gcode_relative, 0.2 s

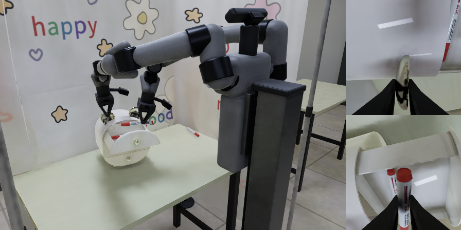R 386 157 240, 10 19 -98, -89 46 0, 14. L 531 253 257, -1 -8 -100, -95 30 -1, 16. Camera -587 808 694, 72 -61 -34, -64 -76 0

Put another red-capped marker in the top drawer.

T1 G91 G1 X3.3 Y12.9 Z-0.8 A0.2 B0.2 C1.5 S0.0
T2 G91 G1 X0.0 Y0.0 Z0.0 A0.0 B0.0 C0.0 S3.7
